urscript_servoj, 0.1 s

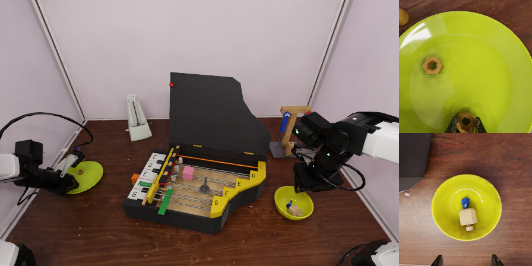R joints 28 70 59 -69 4 25, 201 -307 135, 17 2 -98, 5 -100 -1, 45. L joints 16 87 38 -13 19 35, 321 438 22, 50 -19 -85, -40 -92 -2, 19. Camera -163 -8 630, 78 -1 -62, -2 -100 -1
servoj([0.4903, 1.2229, 1.0215, -1.2036, 0.0614, 0.4328]) # right
rq_move(134) # right
servoj([0.2805, 1.5213, 0.6591, -0.2353, 0.3371, 0.6178]) # left
rq_move(205) # left

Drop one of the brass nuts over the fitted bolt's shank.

rq_move(133) # right
servoj([0.2676, 1.4514, 0.7252, -0.3771, 0.3299, 0.6074]) # left
rq_move(255) # left
